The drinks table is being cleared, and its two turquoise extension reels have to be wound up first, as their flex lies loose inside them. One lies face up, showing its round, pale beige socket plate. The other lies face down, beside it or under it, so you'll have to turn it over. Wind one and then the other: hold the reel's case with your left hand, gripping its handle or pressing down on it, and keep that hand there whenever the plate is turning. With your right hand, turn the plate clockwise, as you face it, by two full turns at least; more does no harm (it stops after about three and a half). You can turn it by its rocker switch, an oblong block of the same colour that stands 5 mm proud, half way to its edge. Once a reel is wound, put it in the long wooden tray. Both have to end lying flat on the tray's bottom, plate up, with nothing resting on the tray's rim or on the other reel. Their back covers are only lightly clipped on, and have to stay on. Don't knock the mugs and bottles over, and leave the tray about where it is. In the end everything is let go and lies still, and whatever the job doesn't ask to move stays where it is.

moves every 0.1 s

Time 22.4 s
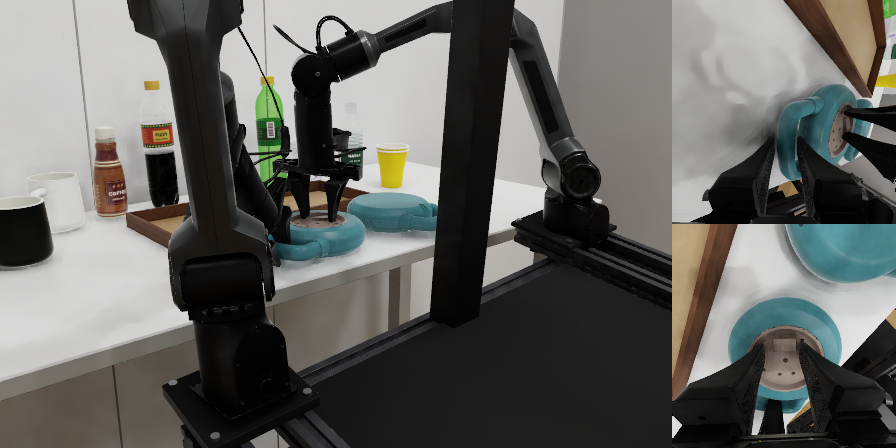C516 R497567501503599510593501464041 L482575476525577559539436566028

R501483499501466500500
R501486499501444500500
R501487501500432501500
R499489500500425501500
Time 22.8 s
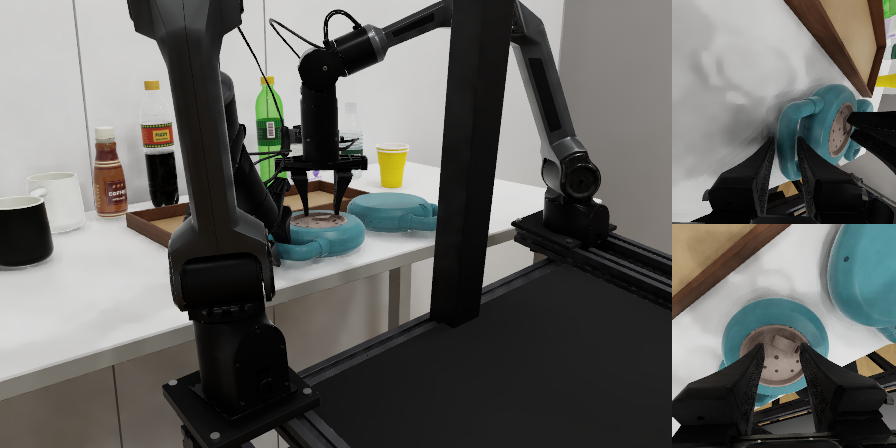C516 R498565502499599510598499521042 L482575476525577559539436566028

R499490499499423501500
R499491499499423499500
R500492500499423498500
R500494500499423497500
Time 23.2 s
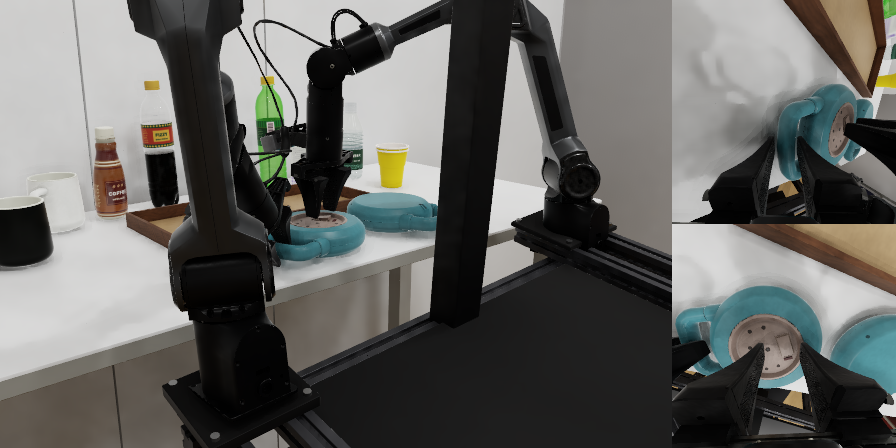C516 R498565502496600504547498588042 L482575476525577559539436566028

R501496500499423496500
R501497499500423496500
R501497498501423496500
R498497500503423498500
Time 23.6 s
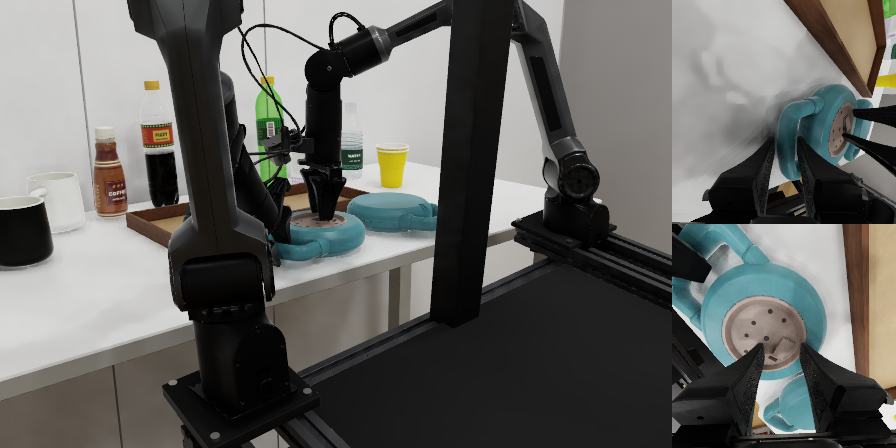C516 R498567503498600501462498593042 L482575476525577559539436566028

R497496501503423499500
R498498501503430499500
R499500500502437499500
R499502500501460500500
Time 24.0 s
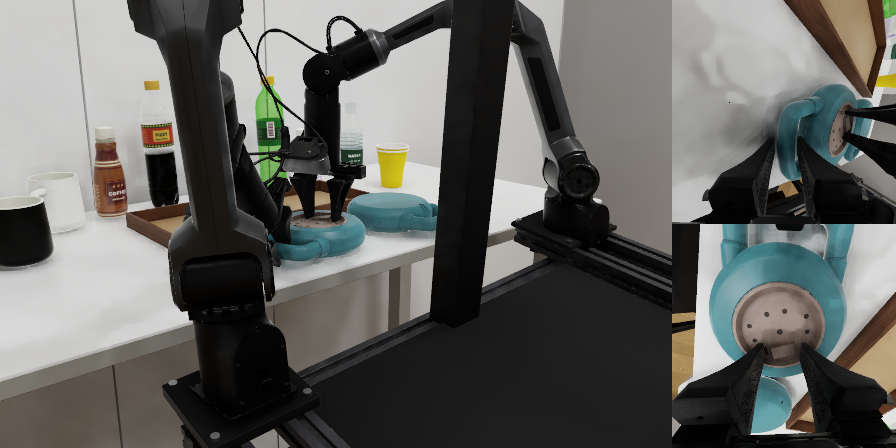C516 R498568503500600502409499541042 L482575476525577559539436566028

R498505500500479501500
R499506499500493501500
R500507500
R500507500499500500472
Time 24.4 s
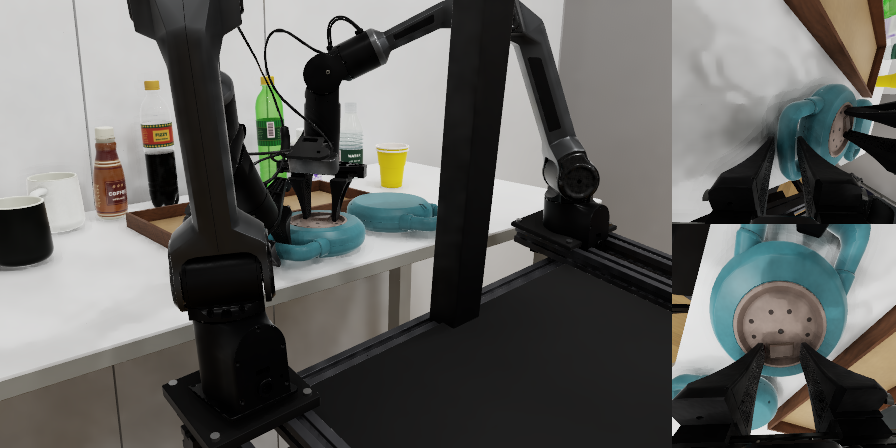C516 R497568503499600502405499530036 L482575476525577559539436566028

R500506499499500500472
R498506500499500501484
R499506500500500500489
R499506500500500500489
R499506500500500500489
R499506499
R499506499
R499506499
R499506499
R499506499
R499506499
R499506499
R499506499
R499506499
R499506499
R499506499
R499506499
R499506499
R502503497499517500490
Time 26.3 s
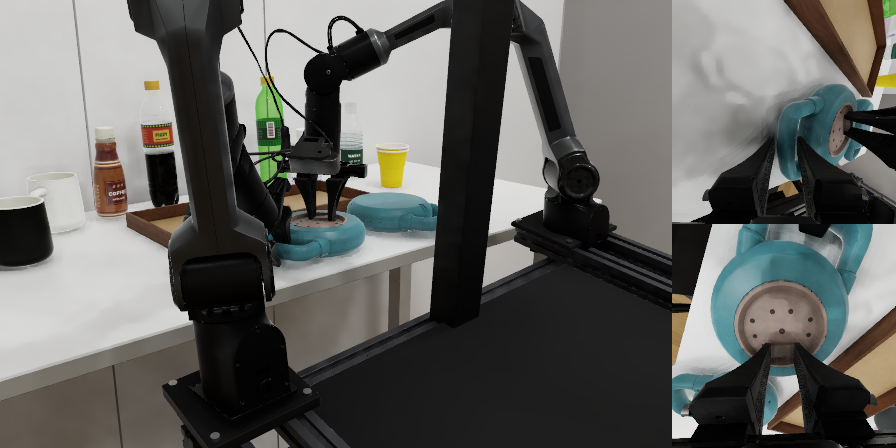C516 R497568503499600502405498531026 L482575476525577559540436566028

R506500495499533500490
R508500493498553500490
R509501491498565500490
R507501489498571500490
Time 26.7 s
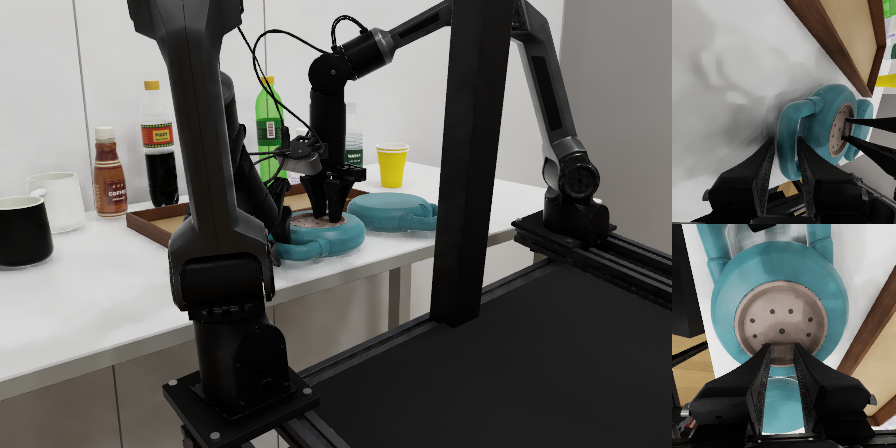C516 R500568502500600502433499574026 L482575476526577559539436566028

R506501488497574501490
R502501487497575501490
R499502486497575501490
R496502486498575501490
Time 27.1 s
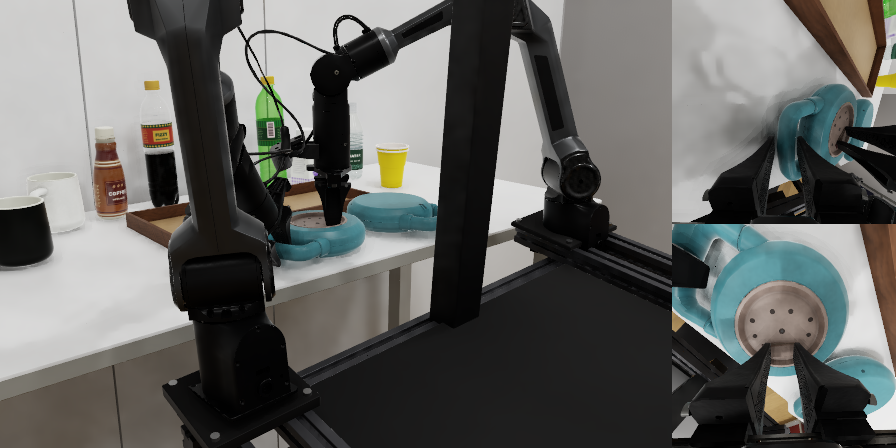C516 R502568497501600501507499600026 L482575476525577559540436566028

R494502487498575501490
R491502489498575501490
R490502490498574501490
R489501493498568500490
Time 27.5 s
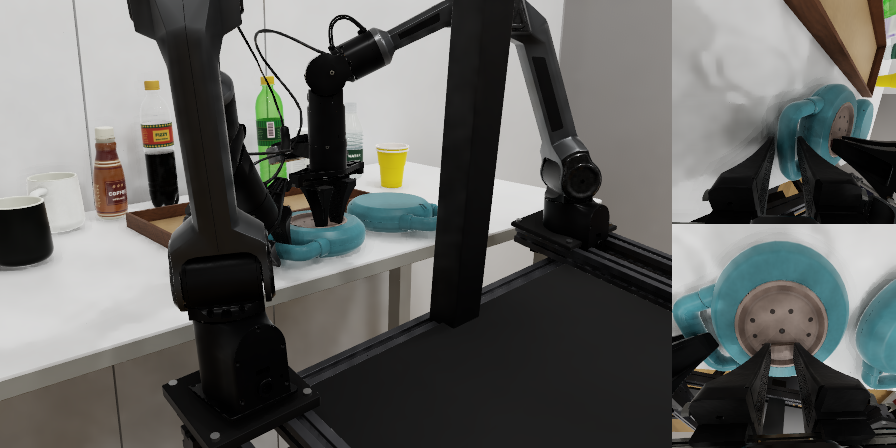C516 R501568493501600500576499565026 L482575476525577559540436566028

R489501495498561500490
R493494498498540501517
R497487501499521501517
R501485503499508501512
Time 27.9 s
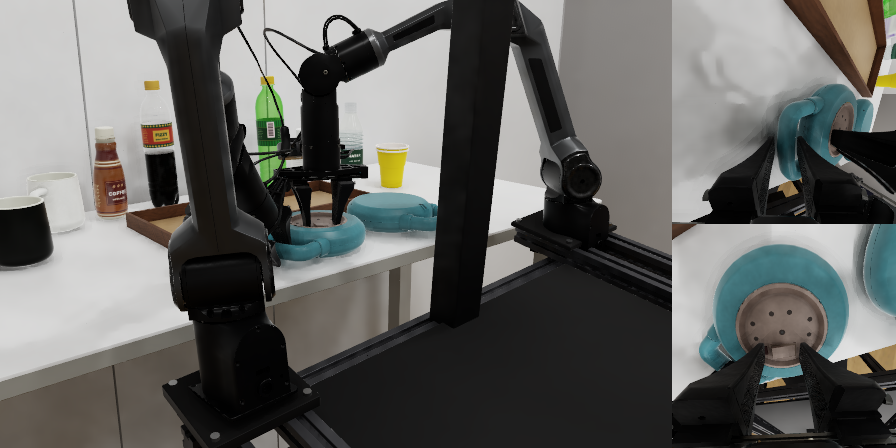C516 R498568492500600499596500528041 L482575476525577559540436566028

R503485502
R510476505500501501500
R517466507501499501500
R530462505504490500491 L502495502501501500490
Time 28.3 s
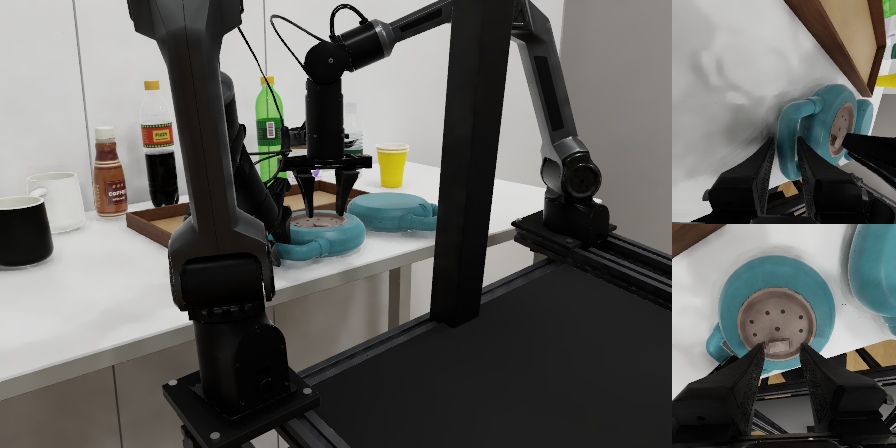C516 R500562493499600500596501528040 L482575476525577559540436566028

R541463503507481499491 L503490504502501499490
R552472501512466498495 L504477508504501498490
R557480499516455498500 L504465511507501498490
R561488503519446496500 L502451514509501499490
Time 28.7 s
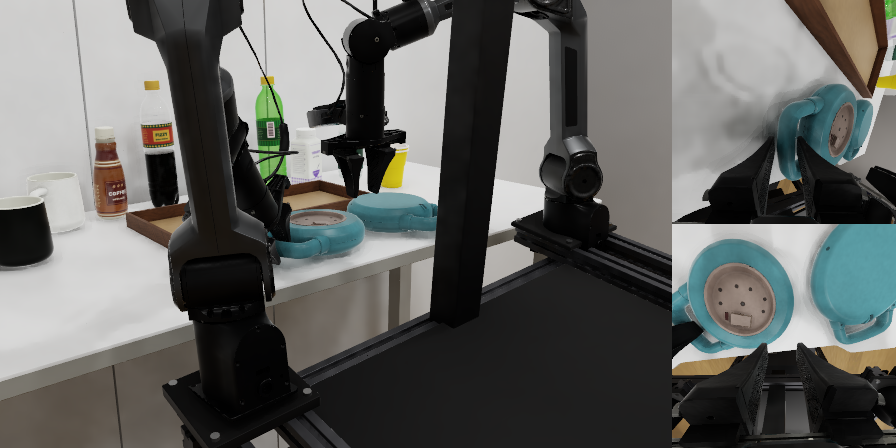C516 R517555494499599512579493561034 L482573476526577558538437567028

R561491508521443495500 L501438518511501500490
R558495514522441494500 L496436524510500501490
R554497517522440494500 L492440528509500503490
R549501521522439493500 L489449542508502504490
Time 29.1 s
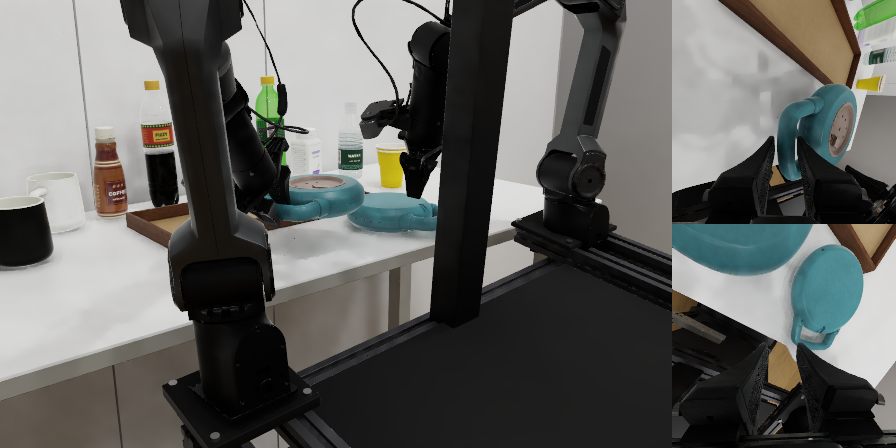C516 R538555499493594532524470592034 L481560481527575560538434565028

R544504524523439493500 L487453556508504504490
R538508526524440492500 L487460568508506503490
R533510527525441492500 L487464573508507502490
R525511525523448493500 L487467574509508502490
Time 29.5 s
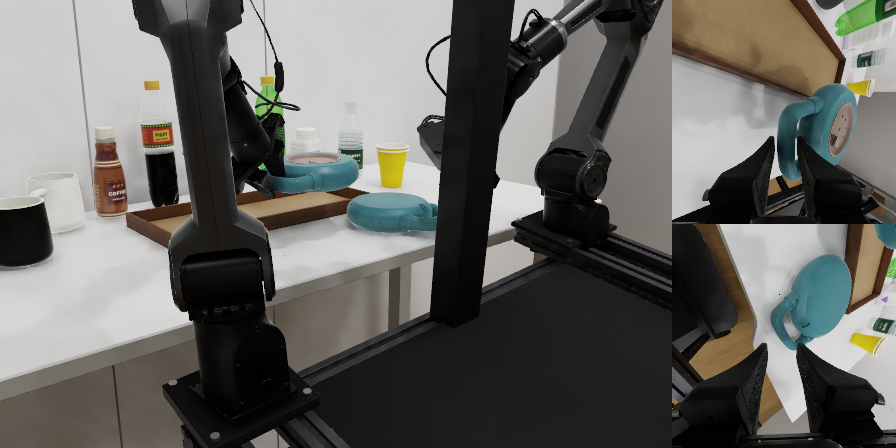C516 R551559508476586545459449576034 L478555500530575559543435562028

R519511522521454494500 L487468574509508502490
R510507514514468496500 L489465572509508501490
R504503508509480498500 L490462570510507501490
R500499503504490500500 L491460567510508501490
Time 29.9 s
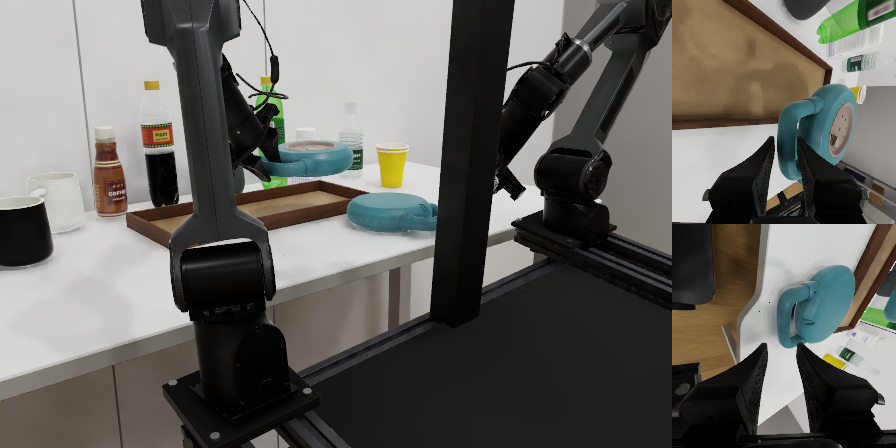C516 R555563512465581547433443548034 L475553522535574557548433557028

R498497501501496502500 L492459565510508501490
R499496501 L492462561509507502490
R499496500 L493465557509507502490
R499497501 L493472548509506502490
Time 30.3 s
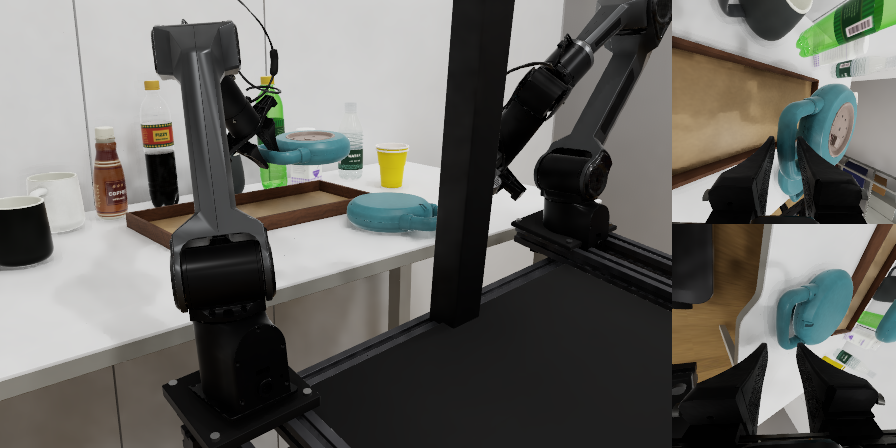C516 R555563512463581546433442546034 L473552542540574554553433552028

R499497501 L493477541508505502490
R499497501 L494485529508503502490
R499497500 L496490521509501501490
R499497501 L497490514510500501490
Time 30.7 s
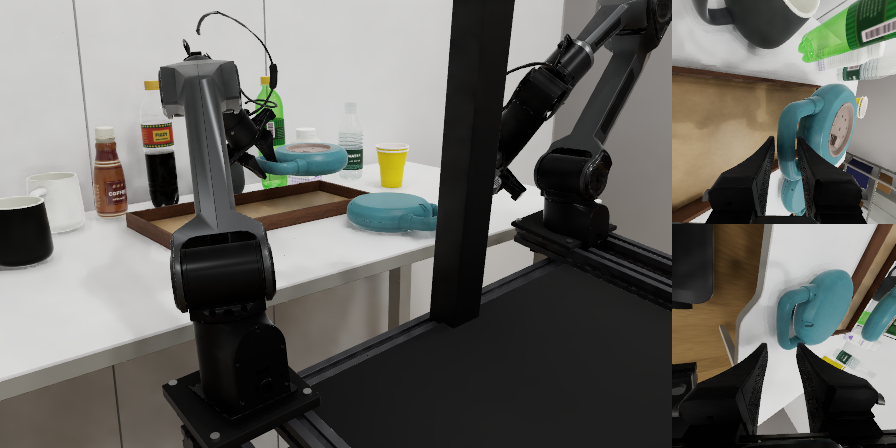C516 R555563512463581546432442546034 L471559549541575551556435551028

R499497501 L498488513511500501490
R499497501 L498487513511499501490
R499497501 L498488513511499501490
R499496501 L499490511509499501490
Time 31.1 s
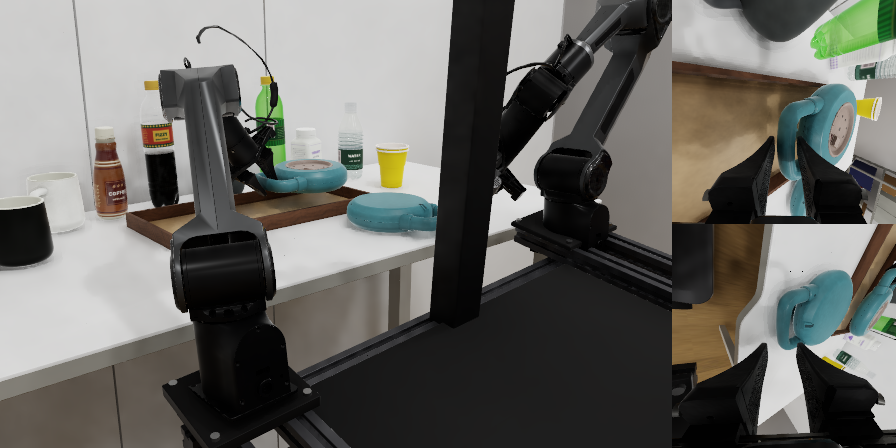C516 R555563512463581546432442546034 L471567549541576551556435551028

R499497500 L499491509508500501490
R499497500 L500494505505501501490
R499497501 L500497502503502501490
R499496501 L500495503502502501490
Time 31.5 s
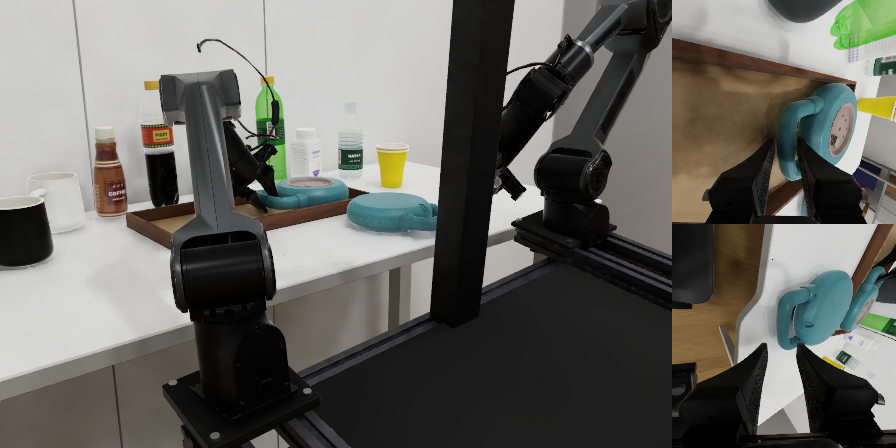C516 R555563512463581546432442546034 L471574548541578548557437553028

R499496501 L500495502502502501490
R499496501 L501496502
R499496501 L501497501501501501490
R499497501 L501496501
R499497501 L501496502
R499497500 L501496501
R499496501 L501496501
R499496501 L501496501
R500497501 L501496501
R499497501 L501496501
R499497501 L501496501
R500496501 L501497501
R499496501 L501497501
R499497501 L501497501
R500497501 L501497501
R499496501 L501497501
R499498503501501501500 L502495502
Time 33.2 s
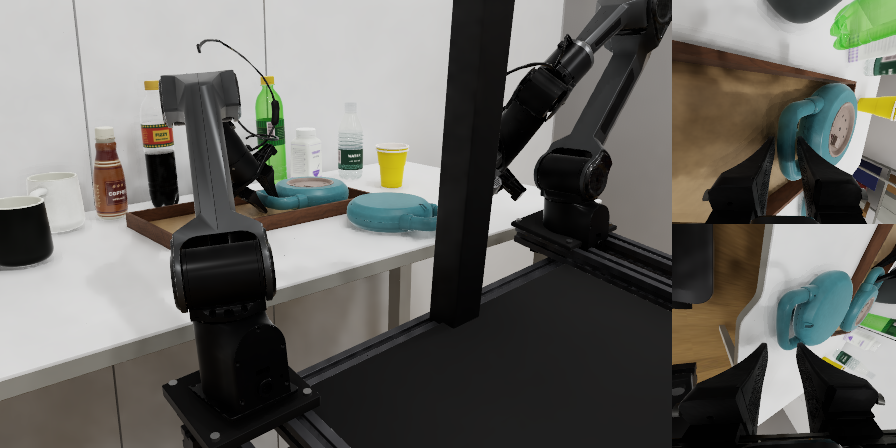C516 R555563512463581546432442546034 L471574548541578548557437553028

R499500504 L502493503502501500490
R495505508 L505493503501502500490
R493509512 L508493503501503500490
R491514514 L509495503501503501490
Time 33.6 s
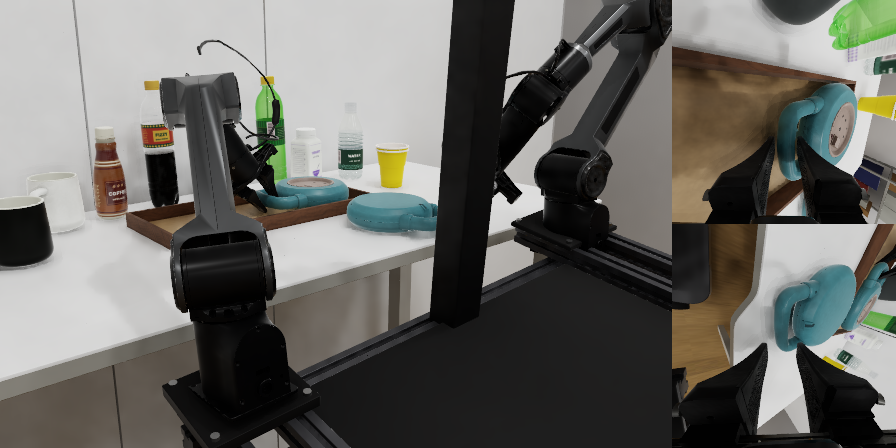C516 R554565515463580547433442546034 L471574548541578547558438552028

R491517515 L510498502501504501490
R492517513 L510498501501504501490
R492515511 L509498501501503500490
R493512509 L508498500501503500490
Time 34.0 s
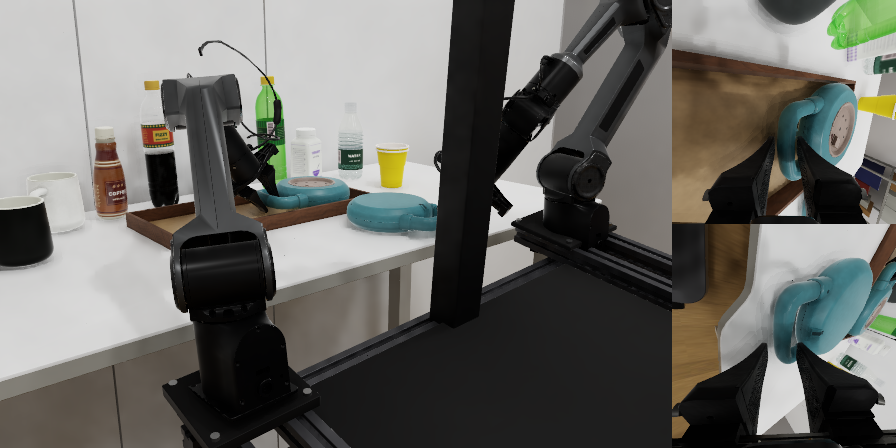C516 R552571519463580547432442545034 L471574549541578547559438551028

R493510508 L508498500501503500490
R495506506499501501500 L508498500501503500490
R496503504 L508498500501503500490
R498500503500501501467 L508498500501503500514
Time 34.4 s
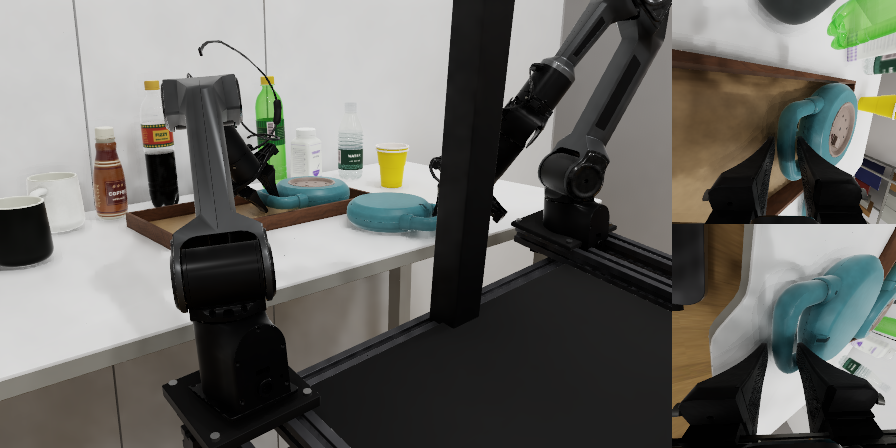C516 R550574520462581545432443546030 L471574549541578547559438551028

R499499503501501501467 L508498500501503500508
R499498503501501501474 L507498500501503500506
R499498502501501501474 L501498500
R499498502501502501474 L498498501
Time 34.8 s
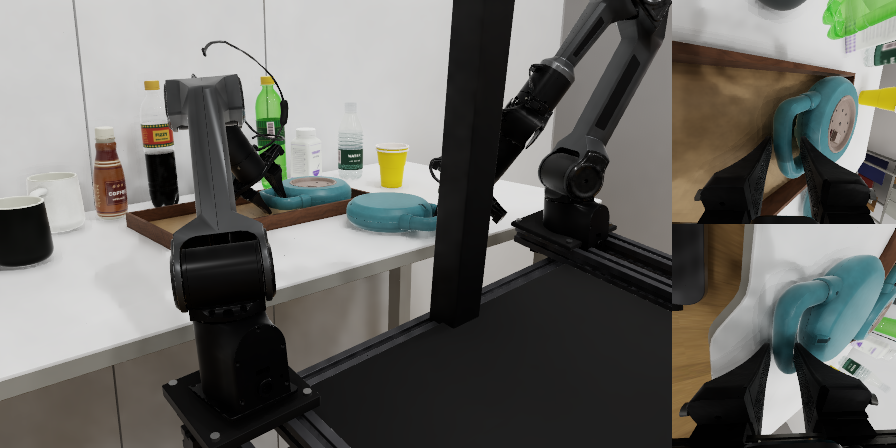C516 R550574520462581545432442546027 L474574549542578546562438548036

R499498502 L498498501
R500498503 L498498501
R500498503 L498497501
R500498503 L498497501
R500498503 L498498501
R500498503 L498498501
R500498502 L498497501
R500498502 L498498501
R500498503 L498498501
R500498503 L498498501
R500498503 L498497501
R500498502 L498497501
R500498502 L498498501
R500498503 L498498501
R500498503 L497495500
R500498503 L496493498
R498493504 L492489496
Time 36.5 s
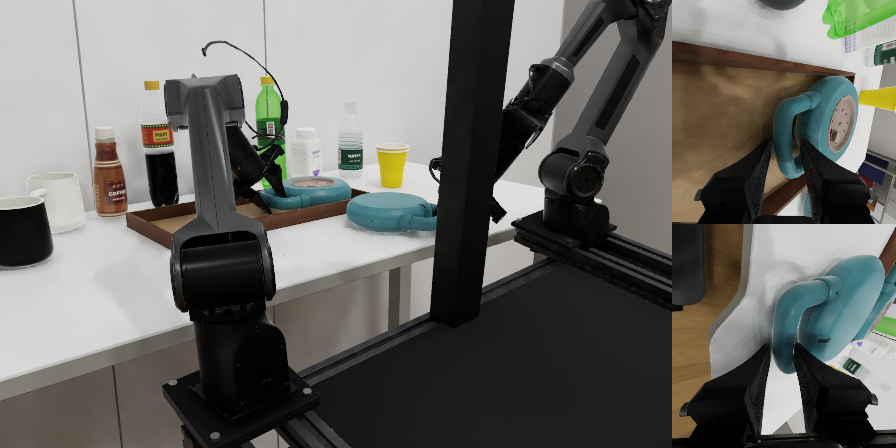C516 R550574520462581546432442546027 L474574548542578546562438548036

R497489506502503502490 L489485493500498499500
R495478507503503502490 L485477489
R494468509503503503490 L481470486500497500500
R495457507501505503490 L479461479501497500500
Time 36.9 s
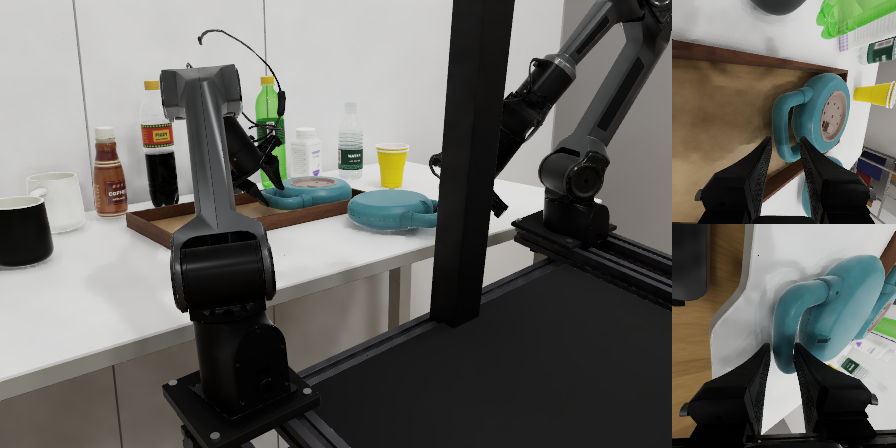C516 R551571520464581546430444545027 L473568545543578545562438548035

R495448504497508503490 L478457472500497499500
R498447493488513502490 L480455459500498500500
R500448482480517500490 L483454451501499501500
R498451468471519500490 L487456446506506510500
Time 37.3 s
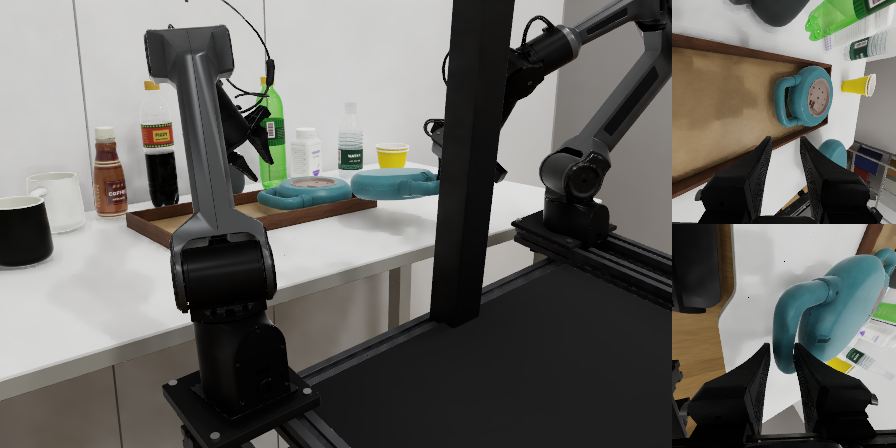C516 R551558517473588539436453561027 L470554532543578546563438546035

R493452458465520500490 L489459445511514518500
R484452451462520503490 L490465444516526530500
R477452448462519505490 L490470444520534538500
R469454449463517507490 L490477443521539544500
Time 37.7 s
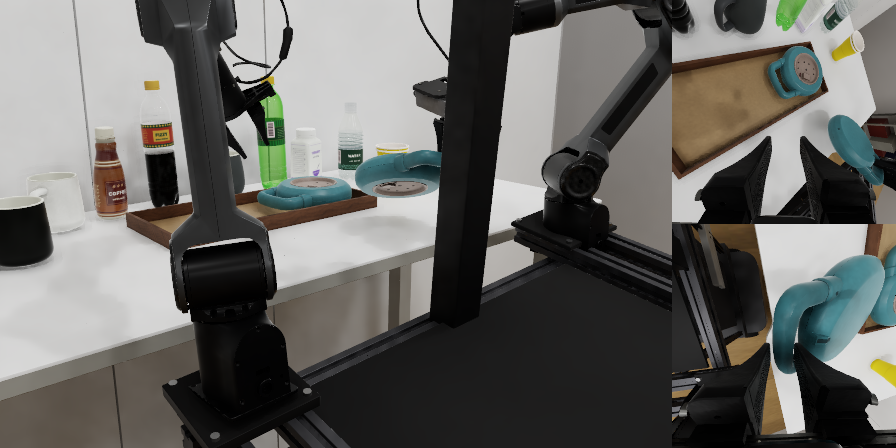C516 R549548504480598510451481585027 L470542516536580547585451519035

R464455450463517510490 L490481442521542546500
R455456453463516513490 L489486441519543547500
R448456456463515516490 L488490441518544547500
R443460461463514519490 L489495442516544548500
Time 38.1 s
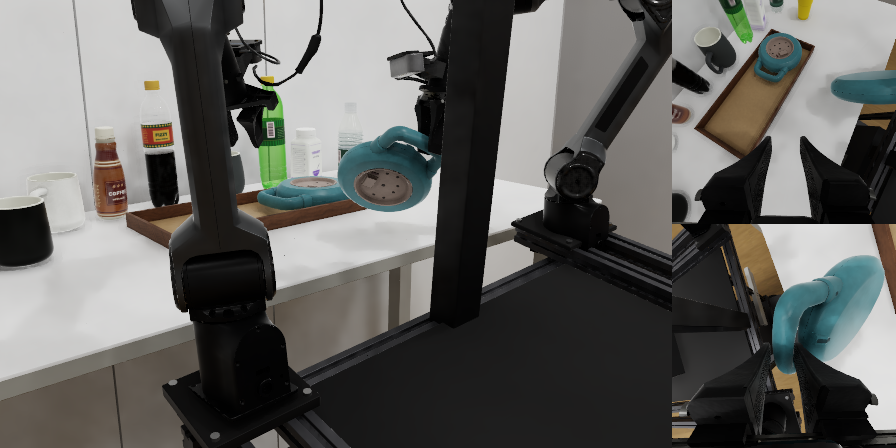C516 R536538487473592472472520594027 L469536493520584551590505457035

R438462466464515521490 L489499442515544548500
R437464476467514524490 L491505447513544548500
R438466485469514524490 L493508452511544549500
R451476494477512521490 L504509470510542547500
